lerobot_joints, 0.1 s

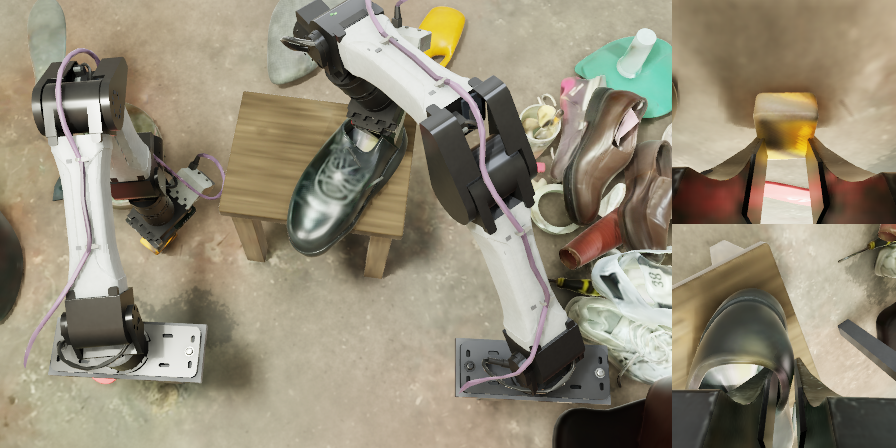R joints 38 134 111 -79 24 64, 330 -77 331, 10 -45 -89, -42 -83 37, 13. L joints 8 158 55 13 0 47, 240 342 20, 1 1 -100, -63 -78 -1, 30. Camera -115 -15 1292, 30 2 -95, 5 -100 0
{"right_j1.pos": 37.7, "right_j2.pos": 134.2, "right_j3.pos": 110.7, "right_j4.pos": -79.0, "right_j5.pos": 24.4, "right_j6.pos": 63.8, "right_grip.pos": 15, "left_j1.pos": 8.0, "left_j2.pos": 158.2, "left_j3.pos": 55.2, "left_j4.pos": 13.5, "left_j5.pos": -0.2, "left_j6.pos": 47.2, "left_grip.pos": 34}

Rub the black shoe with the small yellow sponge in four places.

{"right_j1.pos": 37.7, "right_j2.pos": 134.4, "right_j3.pos": 110.5, "right_j4.pos": -79.0, "right_j5.pos": 24.6, "right_j6.pos": 63.9, "right_grip.pos": 0, "left_j1.pos": 11.7, "left_j2.pos": 146.3, "left_j3.pos": 49.0, "left_j4.pos": 7.4, "left_j5.pos": 1.8, "left_j6.pos": 53.5, "left_grip.pos": 21}
